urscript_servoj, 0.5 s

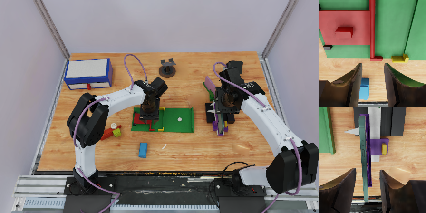R joints 17 75 66 -56 9 17, 269 -240 168, 45 -3 -89, -3 -100 2, 35. L joints -41 111 81 -51 -7 -38, 281 65 56, 20 -1 -98, -4 -100 0, 30. Camera -196 -4 958, 52 2 -85, 1 -100 -2
servoj([0.2925, 1.3032, 1.1555, -0.9766, 0.1602, 0.2882]) # right
rq_move(156) # right
servoj([-0.7095, 1.9374, 1.4150, -0.8846, -0.1302, -0.6616]) # left
rq_move(170) # left

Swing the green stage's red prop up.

servoj([0.2981, 1.2951, 1.2313, -1.0341, 0.1617, 0.2938]) # right
rq_move(153) # right
rq_move(172) # left
